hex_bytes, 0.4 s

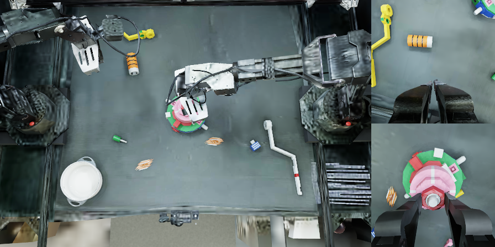R 4 881 270, -3 100 0, -32 -1 95, 31. L -246 816 389, 19 98 6, 27 1 -96, 0. Camera 990, 0 97 24, 100 0 0

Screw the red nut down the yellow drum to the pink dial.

84881E7997DE8447DFFFF800800800800800800FFF
